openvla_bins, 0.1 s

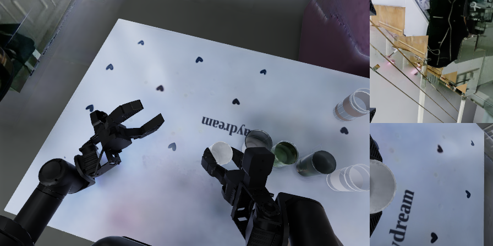R 95 82 645, -22 -41 88, 97 -1 24, 64. L -70 -40 605, 83 -53 -19, -37 -26 -89, 108. Camera 776, 0 -33 -95

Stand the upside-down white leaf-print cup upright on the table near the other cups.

129 133 134 127 140 120 54 127 128 127 128 128 128 255
